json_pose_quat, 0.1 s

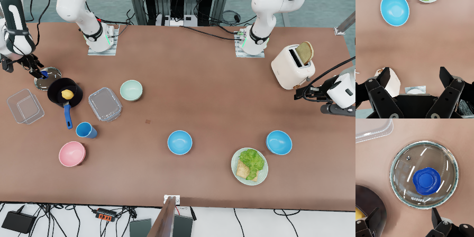R 284 -782 110, -2 4 -100, -91 -41 1, 82. L 565 525 399, -17 -6 -98, -5 -100 7, 89. Camera 868 35 1036, -32 -1 -95, -2 100 0
{"right": {"position": [0.284, -0.782, 0.110], "rotation": [0.011, -0.840, 0.543, 0.021], "gripper": 0.082}, "left": {"position": [0.565, 0.525, 0.399], "rotation": [0.034, 0.995, -0.030, -0.085], "gripper": 0.089}}

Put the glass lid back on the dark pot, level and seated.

{"right": {"position": [0.282, -0.810, 0.115], "rotation": [-0.005, -0.854, 0.520, 0.007]}}
